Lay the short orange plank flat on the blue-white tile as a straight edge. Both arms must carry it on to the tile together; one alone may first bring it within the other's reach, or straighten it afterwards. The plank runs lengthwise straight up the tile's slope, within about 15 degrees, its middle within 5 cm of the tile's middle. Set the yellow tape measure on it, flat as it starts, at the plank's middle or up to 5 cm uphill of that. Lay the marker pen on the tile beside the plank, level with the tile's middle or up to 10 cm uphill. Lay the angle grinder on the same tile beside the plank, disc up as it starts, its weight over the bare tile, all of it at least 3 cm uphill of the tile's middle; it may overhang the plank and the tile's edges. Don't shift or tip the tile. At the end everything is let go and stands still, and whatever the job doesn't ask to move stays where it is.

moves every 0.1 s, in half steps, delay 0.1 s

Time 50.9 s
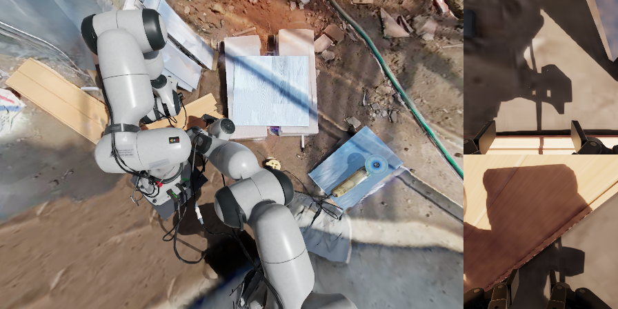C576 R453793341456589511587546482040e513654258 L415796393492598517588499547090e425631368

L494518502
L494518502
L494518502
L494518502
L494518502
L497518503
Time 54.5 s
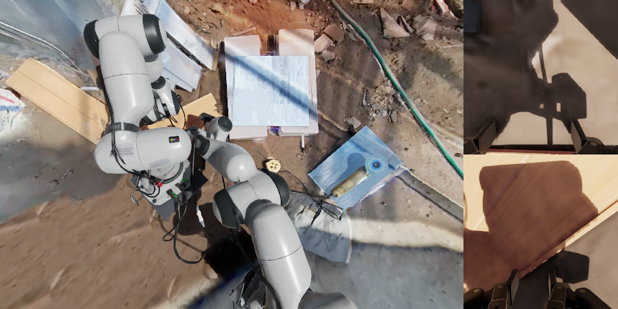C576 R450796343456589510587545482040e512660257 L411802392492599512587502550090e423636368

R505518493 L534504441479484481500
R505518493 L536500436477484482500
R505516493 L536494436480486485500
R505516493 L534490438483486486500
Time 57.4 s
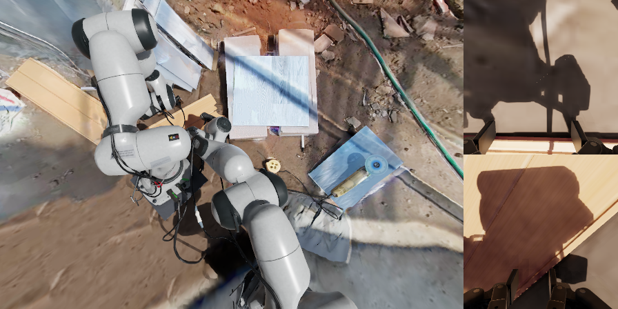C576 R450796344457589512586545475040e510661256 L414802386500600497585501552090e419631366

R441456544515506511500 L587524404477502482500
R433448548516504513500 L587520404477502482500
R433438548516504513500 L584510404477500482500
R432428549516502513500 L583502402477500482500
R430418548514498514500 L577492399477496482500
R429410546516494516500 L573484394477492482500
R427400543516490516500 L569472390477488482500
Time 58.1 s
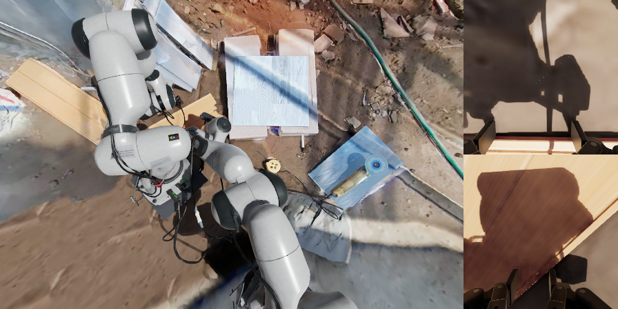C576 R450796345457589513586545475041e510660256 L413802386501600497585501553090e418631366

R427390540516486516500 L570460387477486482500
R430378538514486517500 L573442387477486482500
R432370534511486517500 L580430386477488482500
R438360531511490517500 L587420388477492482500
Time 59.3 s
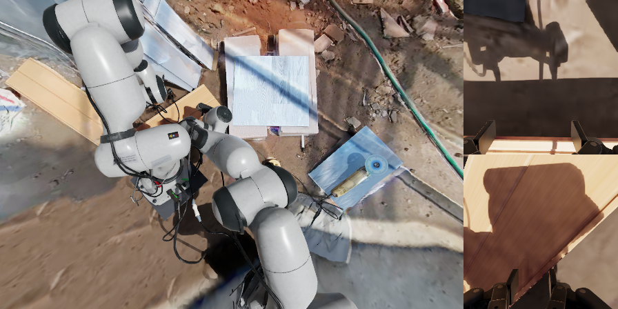C576 R449776347454588511586547482041e513644257 L409783385501600497580501560090e417613359

R434426524511496517500 L593488393479500484500
R434426527511496517500 L592488395479500484500
R434426527511496517500 L592488397479500484500
R432424528511496517500 L592488397480500485500
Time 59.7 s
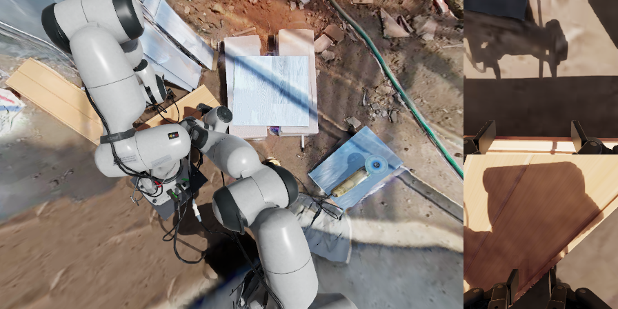C576 R449776346454588511586547482041e513642257 L409783384502600497580501560090e417611358

R432424528511496517500 L592488397480500485500
R442414533511498517500 L598478402480500485500
R450402540513500515500 L605466407480498485500
R460388546513502515500 L616452414480498485500
R469378550513504515500 L621442417480496485500
R481376549513506515500 L634440420480496485500
R490378550512508514500 L644440419481496487500
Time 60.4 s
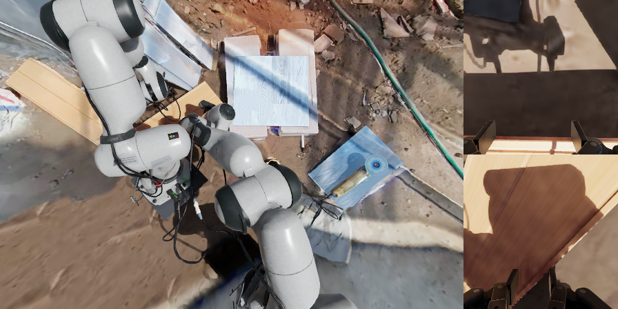C576 R453770350454588513586548480041e515639258 L413778387502600498579500561090e420608356

R501388548510510515500 L655450420481496487500
R509400548510514515500 L663460421481496487500
R517412548510516515500 L672474422481496487500
R520420549510518515500 L677482425481496487500
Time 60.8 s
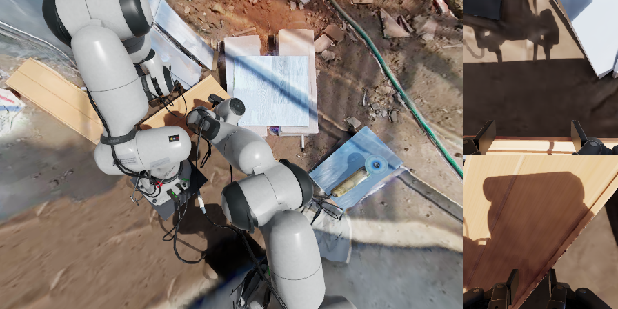C576 R465765355455588517584548474041e520634258 L424772391503600499578498562090e427603355

R525426552512518514500 L682486428483496489500
R525426555512520514500 L685486434483496489500
R527426558512520514500 L691488442484496490500
R529424562513520515500 L694488448484496490500
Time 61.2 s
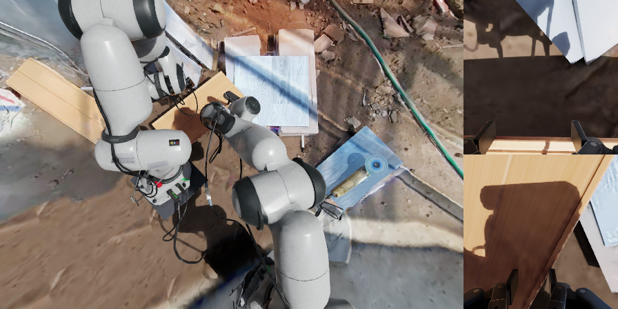C576 R482765360458588522580547464041e527632259 L440771394504600500576497565090e436602355

R530422564513522515500 L697490452485496489500
R531422565513522515500 L700490455485496489500
R530424567513522515500 L702490458485496489500
R527424566513522515500 L705492462485496489500
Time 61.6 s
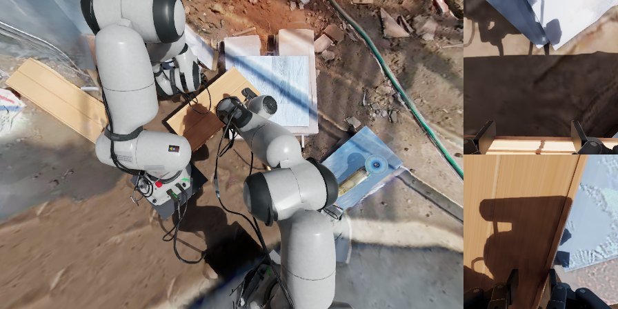C576 R501764366462588529575547454041e533632260 L458770398505600502574495567090e448602354

R525426568513522518500 L705494464487494490500
R521428571513522518500e538492499 L703496468487494490500
R524428579514526520500 L699500467487492490500
R528428586514528520500 L698506465487492490500
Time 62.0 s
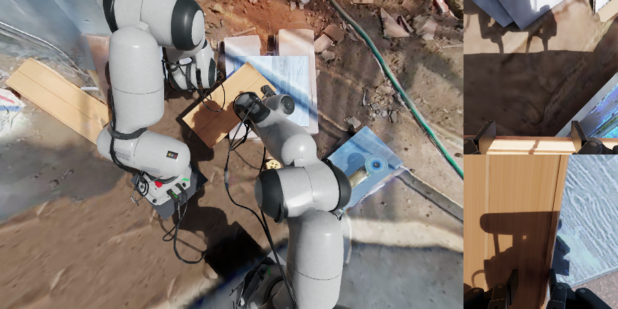C576 R521762372467588535568548445041e540632261 L478767402506600503573493568090e459603351

R523434587512528521500 L696508469487492490500
R518442587512526521500 L694510473489494491500
R514450585512524521500 L692510477489494491500
R509458586512524521500 L692510477489494491500
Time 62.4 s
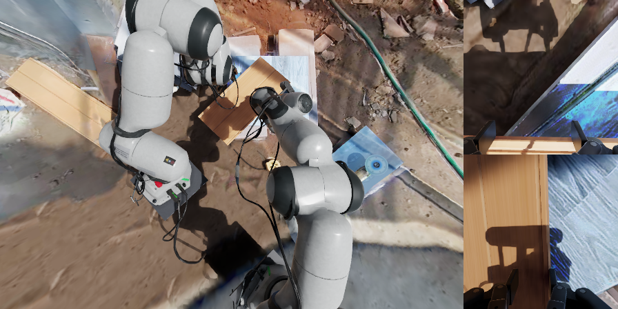C576 R540759379473587542559549437041e546633261 L495767407507600504570492571090e469605349

R504462586511524522500 L688508478489494491500
R501466585511524522500 L686506480490496488500
R494468583511522522500 L682506481490496488500
R488470583511520522500 L678506479490496488500e563538481
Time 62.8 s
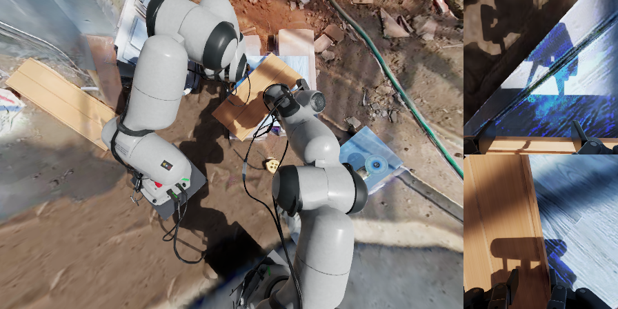C576 R557759385479586547550551430041e550638261 L511768412508600505569491572090e477610348

R480470582511518525500 L672504478490496488500
R476470580511516525500 L670502475491496489500
R469470575509514524500 L664502472490496488500
R465470574511512522500 L662502469490496488500
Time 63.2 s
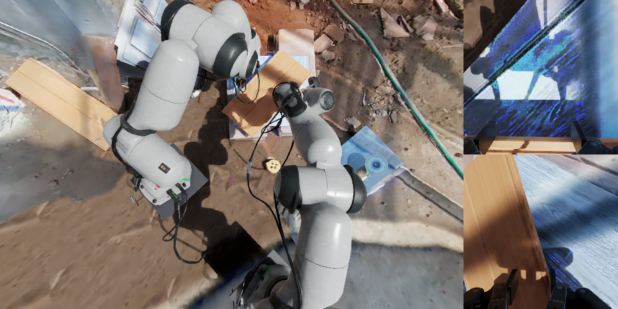C576 R568759389483585550543552426041e552643262 L521768416507600506568491573090e482614347

R456470568511510522500 L654500465490496488500
R449472566511508522500 L648500465491496486500
R429472559508504522500 L632498458490496488500
R416470552508500522500 L616496452488498486500
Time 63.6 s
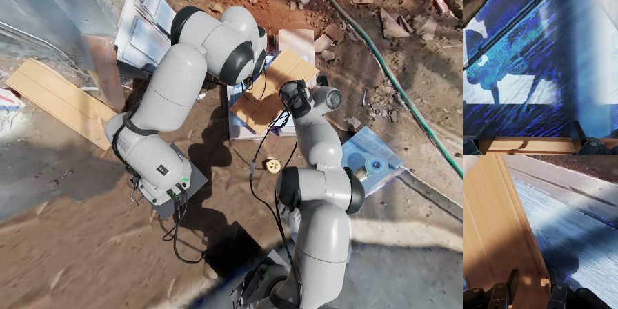C576 R578759393487584553536554424041e554650262 L530769420507599507567490574090e487619346

R402470548507496520500 L605494448488498486500
R397468545507496520500 L600492445488498486500
R396468540507494520500 L600490442488498486500
R397468539507494520500 L600490442488500486500
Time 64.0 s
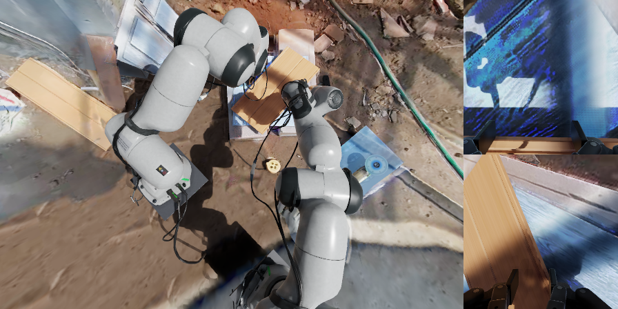C576 R578759394487584553535554424041e555652262 L530770420507600507566490574090e487620346

R397468539505494519500 L602490441488500486500
R397468539505494519500 L602490441488500486500
R397480539505494519500 L602498441488500486500
R397492539505494519500 L602504441488500486500
R397502539505496519500 L602512441488500486500
R400508539505496519500 L603516442488500486500
R401508541507496518500 L606514443490500485500
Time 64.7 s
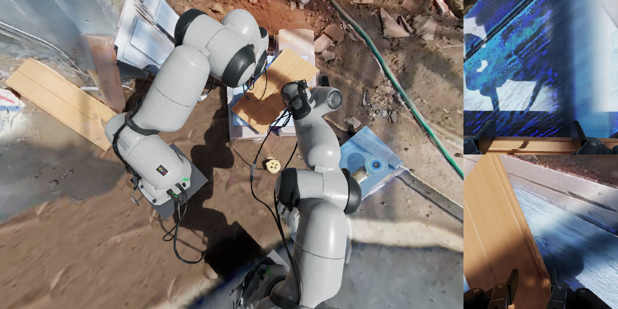C576 R578762394486584553535554423041e555655262 L530772420507600506566491574090e488622347

R402506542507494518500 L607512444490500485500
R402498542507494518500 L608508446490500485500
R402490542507494518500 L608508446492500484500
R402484542507494518500 L608506446492500484500
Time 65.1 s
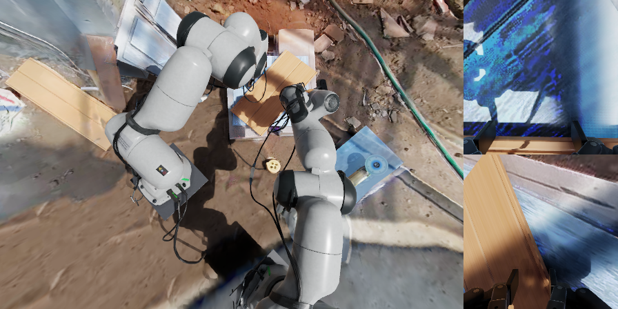C576 R578767394486584553535554423041e555660261 L530775420506600506566492574090e488624347

R402480542507494518500 L608506446492500484500
R402478542507494518500 L608504446490500482500
R404476541507494518500 L609504443490500482500
R420478533504496515500 L592504451492498484500
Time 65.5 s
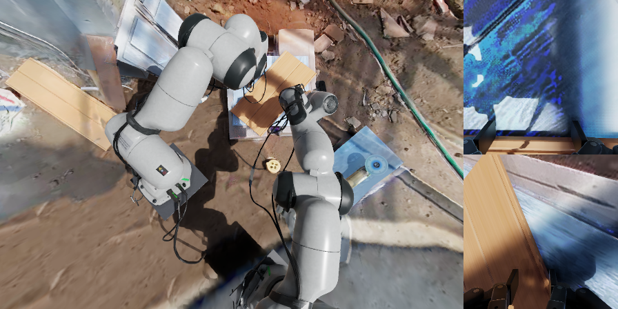C576 R578770395487583554535555424041e555663261 L530777420506600506566491574090e489625348

R437484524503496513500 L578504459491498486500
R453488519503498510500 L562502469493498488500
R472492513502498506500 L548502476494498490500
R486494509 L536504483495496491500
R500498503501500502500 L522504492496496493500
R508498501 L516504497498496494500
R517500499500500500500 L508504501498496494500
R517500499 L508504501498496494500
R517500499 L508504501498496494500
R514500498 L508504501498496494500
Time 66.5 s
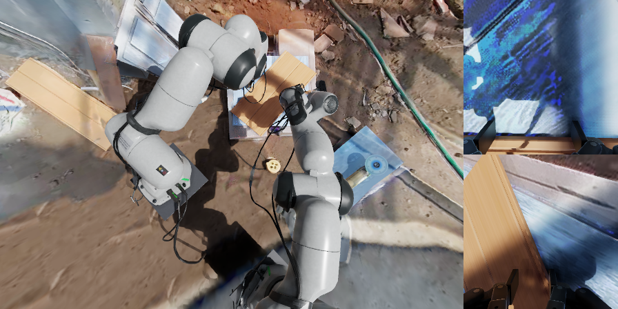C576 R578770395486583554534555424040e555664261 L530777420506600506566491574090e489626348

R513500500 L508504501498496494500
R510500499 L508504501498496494500
R507500499 L510504502
R506500501 L510504502
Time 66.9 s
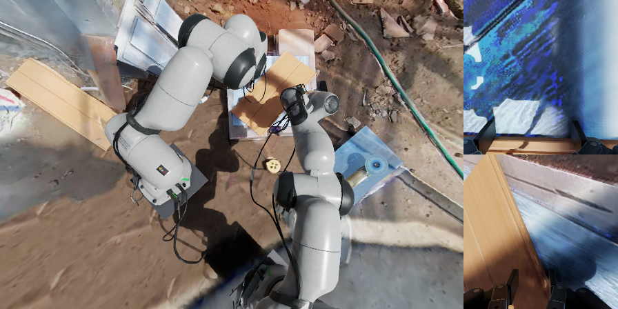C576 R579770394487583554534555424040e555664261 L530777420507600506565491576090e488626348

R506500501 L507504502
R506500501 L506504501
R506500501 L506504501
R506500501 L506504501
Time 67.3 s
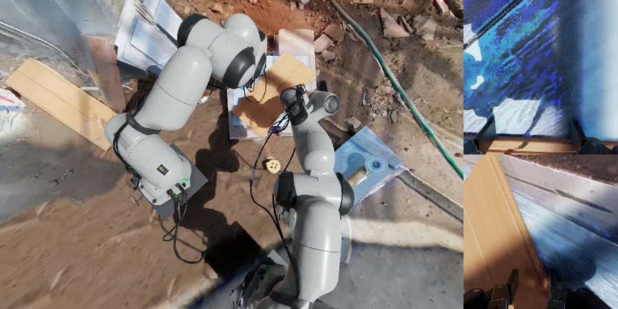C576 R579769394487583553535554424040e556664261 L530777420508600505564491576090e488626348

R506500501 L506504501
L506504501
L506504501
L506504501
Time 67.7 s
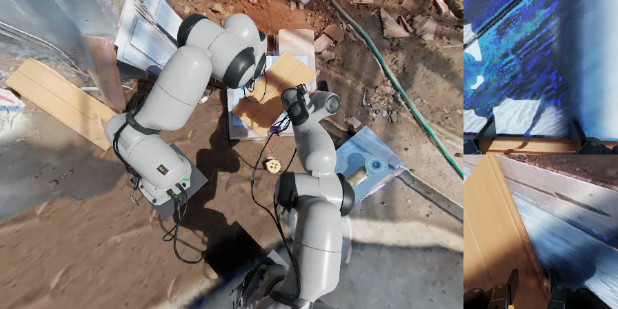C576 R580769394486583553535555424040e556664261 L530777420508600505564491576090e488626349

L506504501
R496500501 L506504501
L506504501
L506504501
L506504501
L506504501
R505496493 L499494506
R511492488 L492486509
R517474480 L483468514
R524454472 L474450516
